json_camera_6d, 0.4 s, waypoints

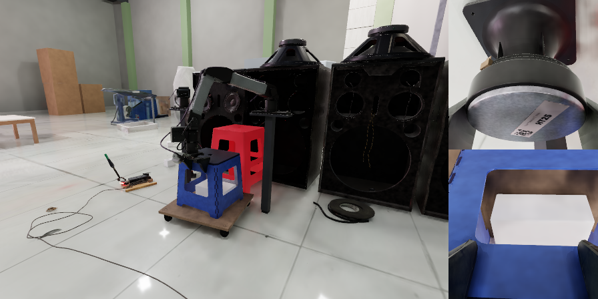R -135 98 1136, -1 99 16, -84 -10 53, 87. L -284 161 1878, 1 97 25, 98 4 -17, 80. Camera 684, 0 -97 -24
{"right": {"position": [-0.135, 0.098, 1.136], "rotation": [-0.539, 0.130, -0.832, -0.842, -0.097, 0.530], "gripper": 0.087}, "left": {"position": [-0.284, 0.161, 1.878], "rotation": [0.174, -0.246, 0.953, 0.985, 0.038, -0.170], "gripper": 0.080}}

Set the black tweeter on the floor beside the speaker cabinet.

{"right": {"position": [-0.139, 0.094, 1.137], "rotation": [-0.531, 0.130, -0.837, -0.847, -0.114, 0.520], "gripper": 0.087}, "left": {"position": [-0.288, 0.159, 1.877], "rotation": [0.187, -0.231, 0.955, 0.982, 0.048, -0.181], "gripper": 0.052}}
